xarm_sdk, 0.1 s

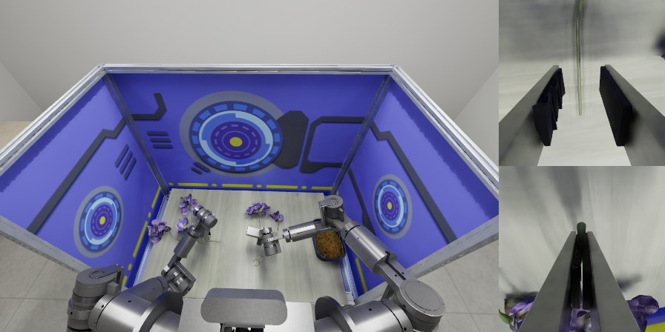R 462 -42 63, 32 9 -94, 16 98 15, 1. L 454 265 69, 0 0 -100, 99 -12 0, 26. Camera -90 -21 1312, 67 3 -75, 3 -100 -2
right.set_servo_cartesian([461.7, -42.0, 62.8, 171.2, 17.5, 167.8])
right.set_gripper_position(13)
left.set_servo_cartesian([453.6, 264.9, 68.6, 180.0, 0.0, 83.3])
left.set_gripper_position(227)

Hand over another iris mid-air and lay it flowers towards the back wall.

right.set_servo_cartesian([461.8, -41.7, 62.9, 171.3, 17.5, 167.9])
right.set_gripper_position(0)
left.set_servo_cartesian([452.2, 265.5, 55.4, 180.1, 0.0, 83.2])
left.set_gripper_position(222)
